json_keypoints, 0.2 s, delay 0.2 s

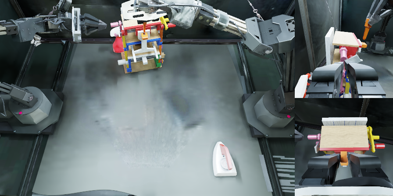R 181 27 338, 64 16 -75, 23 -97 -1, 11. L 231 181 270, 18 -97 -14, -98 -19 6, 0. Camera -428 0 810, 54 2 -84, 2 -100 -1
{"right": {"points": [105.0, 7.8, 428.3, 177.7, 42.2, 337.9, 185.0, 11.7, 337.5]}, "left": {"points": [208.5, 297.3, 287.2, 220.8, 178.7, 270.7, 240.4, 182.6, 269.6]}}

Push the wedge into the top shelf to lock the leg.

{"right": {"points": [108.0, 9.2, 423.4, 182.4, 36.8, 332.8, 186.9, 17.3, 332.7]}, "left": {"points": [208.2, 297.5, 287.4, 220.5, 178.9, 270.7, 240.1, 182.8, 269.5]}}
